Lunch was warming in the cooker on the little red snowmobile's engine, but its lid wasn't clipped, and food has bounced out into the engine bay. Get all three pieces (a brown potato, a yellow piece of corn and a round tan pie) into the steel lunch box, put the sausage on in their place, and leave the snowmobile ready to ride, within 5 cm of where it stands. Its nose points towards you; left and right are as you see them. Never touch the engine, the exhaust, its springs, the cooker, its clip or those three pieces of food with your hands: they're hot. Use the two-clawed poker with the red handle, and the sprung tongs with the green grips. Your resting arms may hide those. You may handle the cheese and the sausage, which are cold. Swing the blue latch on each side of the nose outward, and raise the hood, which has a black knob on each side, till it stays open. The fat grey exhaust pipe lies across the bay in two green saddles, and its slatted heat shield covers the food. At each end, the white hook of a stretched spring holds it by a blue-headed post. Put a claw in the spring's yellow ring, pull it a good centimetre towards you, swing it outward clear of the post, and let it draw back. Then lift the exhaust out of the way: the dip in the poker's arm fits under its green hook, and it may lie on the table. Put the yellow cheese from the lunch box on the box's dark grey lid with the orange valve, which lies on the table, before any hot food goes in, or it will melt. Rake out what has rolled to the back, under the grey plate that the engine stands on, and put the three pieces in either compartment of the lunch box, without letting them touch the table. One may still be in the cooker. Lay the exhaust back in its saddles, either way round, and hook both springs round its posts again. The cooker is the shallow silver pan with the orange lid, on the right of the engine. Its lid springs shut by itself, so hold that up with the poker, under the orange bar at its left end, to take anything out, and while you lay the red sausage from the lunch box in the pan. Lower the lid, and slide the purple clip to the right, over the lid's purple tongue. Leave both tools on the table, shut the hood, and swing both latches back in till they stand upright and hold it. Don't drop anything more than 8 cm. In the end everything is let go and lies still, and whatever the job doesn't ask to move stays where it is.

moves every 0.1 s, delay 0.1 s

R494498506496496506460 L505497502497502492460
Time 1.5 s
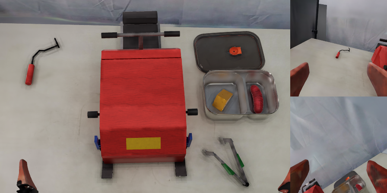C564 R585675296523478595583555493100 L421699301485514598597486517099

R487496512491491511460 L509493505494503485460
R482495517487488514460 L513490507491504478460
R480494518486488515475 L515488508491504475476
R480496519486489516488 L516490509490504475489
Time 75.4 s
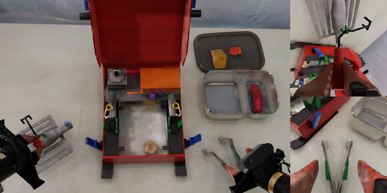C564 R560732314460569560582498557067 L439705317526574562447458573018

L500532501
L500525502
L499520502
L499517501
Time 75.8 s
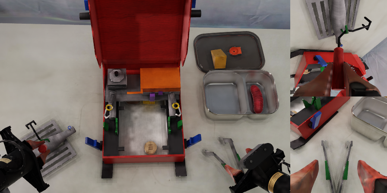C564 R560732314460569560582498557067 L439714317527574562447458573018

L500516500
L499516500
L500517500
L500514499
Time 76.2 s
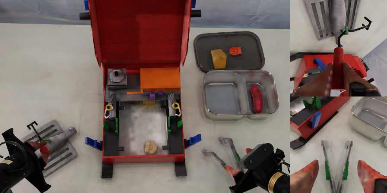C564 R560732314460569560582498557067 L439718318526573563447457573018

L500510498
L494506492
L488505486
L485506482
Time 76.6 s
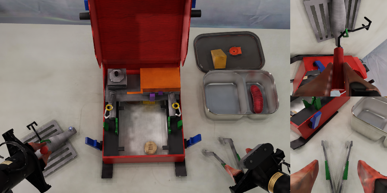C564 R560732314460569560582498557067 L437719318525573563447456572018

L487505480498502498490
L494504485499502498490
L500503491
L502488495
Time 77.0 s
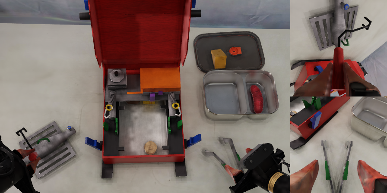C564 R560732314460569560582498557067 L431720314525574563446456572018

L500473496499500499490
L500469496
L500473495
L501480495
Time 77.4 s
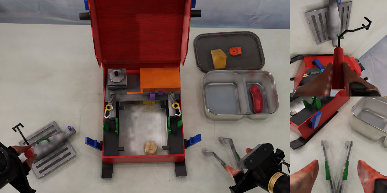C564 R560732314460569560582498557067 L431712314525573564446455572018

L501483495
L501490495
L501496496
L501501497
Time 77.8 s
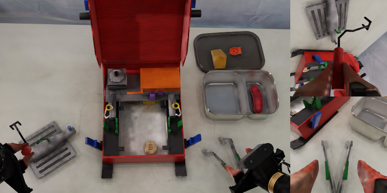C564 R560732314460569560582498557067 L431706314526573563446456572018

L502502499
L502502499
L501502499
L500502499
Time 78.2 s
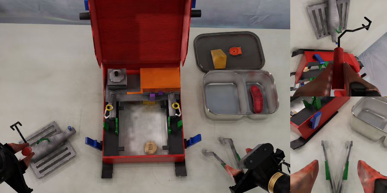C564 R560732314460569560582498557067 L432706314526573563446457572018

L500502499
hold
hold
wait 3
L514497503500505500490
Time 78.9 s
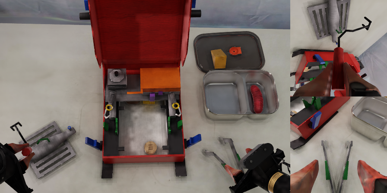C564 R560732314460569560582498557067 L432706313526574563446457573018

L528492505500509500490
L535488507500511501490
L537486508500511501490
L538485509500511500490
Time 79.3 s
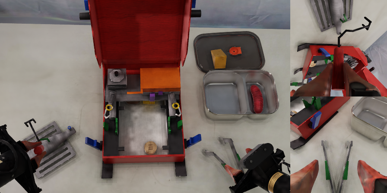C564 R560732314460569560582498557067 L441704314532574559455457578018

L538486509500510500490
L539489509500511500490
L540491509501511500490
L539492509501511500490
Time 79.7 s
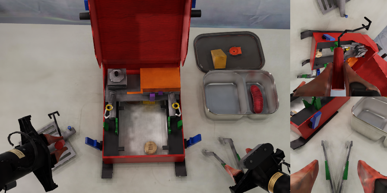C564 R560732314460569560582498557067 L454699316540574554466457584018

L541494510501511500490
L542496510501512500490
L542498510501512500490
L542501509501512500490
